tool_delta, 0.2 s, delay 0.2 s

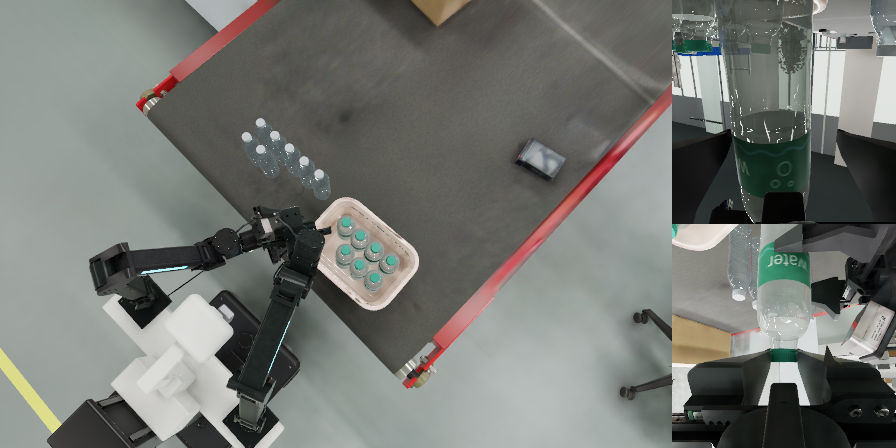R -110 1117 275, -20 57 80, -97 -3 -23, 27. L -125 1218 278, 93 6 36, -36 0 93, 84. Camera 1488, 0 97 23, 100 0 0

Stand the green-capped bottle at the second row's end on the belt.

R485506493498494496473 L504498503501501501500
